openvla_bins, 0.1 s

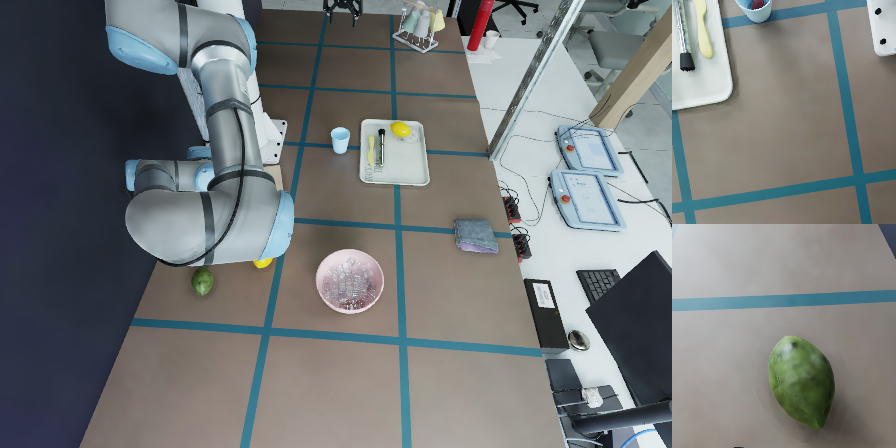R -403 90 1077, -9 93 36, -99 -13 8, 87. L 26 -776 1340, -1 57 82, -96 -23 14, 87. Camera 1013, 1 -57 -82

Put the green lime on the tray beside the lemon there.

127 131 127 128 126 126 255 128 128 128 128 128 128 254
